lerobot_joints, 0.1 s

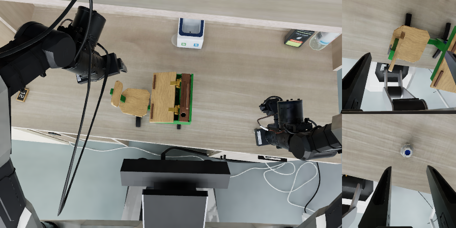R joints 9 106 -26 -22 -3 -4, 280 -294 75, 27 5 -96, 18 -98 0, 39. L joints -24 113 -101 49 3 -36, 403 171 225, 20 -16 -97, 21 -96 20, 85. Camera 152 -2 830, 23 0 -97, 2 -100 0
{"right_j1.pos": 9.3, "right_j2.pos": 105.5, "right_j3.pos": -26.2, "right_j4.pos": -22.3, "right_j5.pos": -3.3, "right_j6.pos": -3.6, "right_grip.pos": 37, "left_j1.pos": -24.5, "left_j2.pos": 113.2, "left_j3.pos": -101.4, "left_j4.pos": 49.4, "left_j5.pos": 2.5, "left_j6.pos": -36.2, "left_grip.pos": 80}

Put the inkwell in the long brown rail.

{"right_j1.pos": 8.6, "right_j2.pos": 111.0, "right_j3.pos": -26.7, "right_j4.pos": -26.8, "right_j5.pos": -2.7, "right_j6.pos": -4.6, "right_grip.pos": 36, "left_j1.pos": -24.5, "left_j2.pos": 113.2, "left_j3.pos": -101.4, "left_j4.pos": 49.4, "left_j5.pos": 2.5, "left_j6.pos": -36.2, "left_grip.pos": 81}
